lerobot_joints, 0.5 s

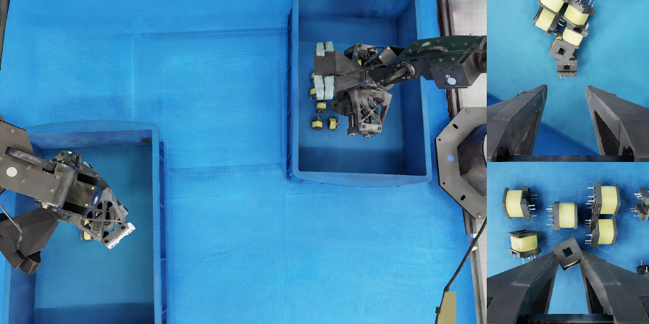R joints -27 -1 54 20 23 -44, 110 -200 28, 0 28 -96, 100 -1 0, 15. L joints -18 -4 43 0 50 122, -81 206 70, 0 0 -100, 75 66 0, 29. Camera -163 9 802, 21 -4 -98, 0 -100 4
{"right_j1.pos": -26.8, "right_j2.pos": -0.9, "right_j3.pos": 53.9, "right_j4.pos": 19.7, "right_j5.pos": 23.2, "right_j6.pos": -43.5, "right_grip.pos": 24, "left_j1.pos": -17.5, "left_j2.pos": -3.8, "left_j3.pos": 43.3, "left_j4.pos": -0.4, "left_j5.pos": 49.9, "left_j6.pos": 121.8, "left_grip.pos": 49}

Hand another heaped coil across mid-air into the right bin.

{"right_j1.pos": -26.8, "right_j2.pos": -0.7, "right_j3.pos": 54.1, "right_j4.pos": 19.7, "right_j5.pos": 22.9, "right_j6.pos": -43.3, "right_grip.pos": 49, "left_j1.pos": -17.7, "left_j2.pos": -2.8, "left_j3.pos": 44.0, "left_j4.pos": -0.6, "left_j5.pos": 48.5, "left_j6.pos": 122.6, "left_grip.pos": 50}
